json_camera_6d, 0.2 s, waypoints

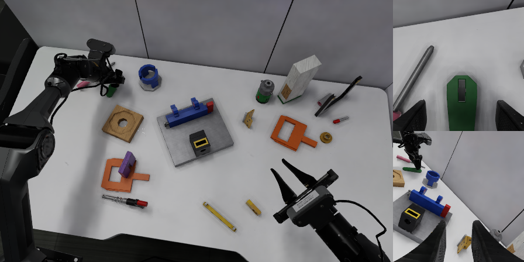R 176 80 621, -52 -69 50, 73 -66 -16, 22. L -274 -176 969, 16 -7 98, 95 30 -13, 62. Camera 870, 0 -38 -92
{"right": {"position": [0.176, 0.080, 0.621], "rotation": [-0.442, -0.289, -0.849, 0.732, -0.663, -0.155], "gripper": 0.022}, "left": {"position": [-0.274, -0.176, 0.969], "rotation": [0.281, -0.953, -0.115, 0.946, 0.295, -0.135], "gripper": 0.062}}

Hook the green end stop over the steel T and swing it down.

{"right": {"position": [0.176, 0.080, 0.621], "rotation": [-0.443, -0.288, -0.849, 0.731, -0.664, -0.156], "gripper": 0.022}, "left": {"position": [-0.273, -0.181, 0.966], "rotation": [0.281, -0.951, -0.131, 0.945, 0.298, -0.134], "gripper": 0.062}}
